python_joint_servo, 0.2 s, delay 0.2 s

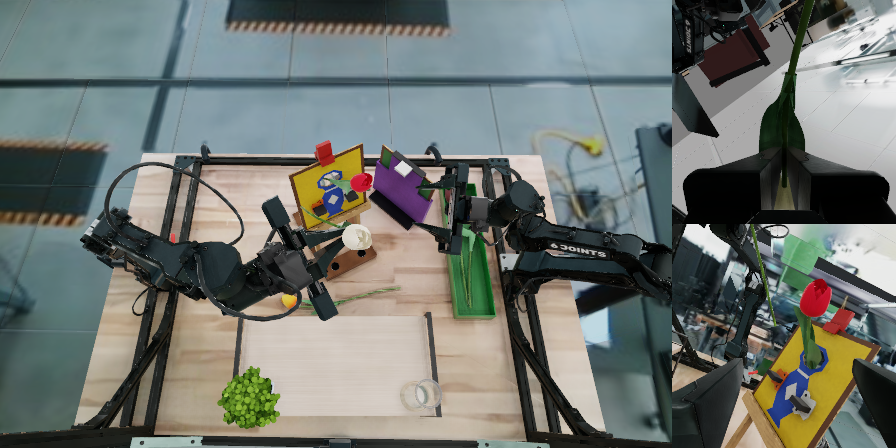R joints -29 50 16 48 -30 -17, 76 -158 300, -1 98 22, 91 -8 41, 69. L joints -24 98 104 2 -53 38, -76 -4 500, 46 -88 11, 73 45 51, 4. Camera -311 7 1040, 42 1 -91, 1 -100 0
right.servo_j([-0.512, 0.878, 0.287, 0.832, -0.530, -0.303])
right.gripper.move(0.069)
left.servo_j([-0.417, 1.718, 1.821, 0.027, -0.917, 0.666])
left.gripper.move(0.004)

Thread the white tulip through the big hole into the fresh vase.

right.gripper.move(0.070)
left.servo_j([-0.385, 1.835, 1.953, 0.189, -0.893, 0.855])
left.gripper.move(0.000)
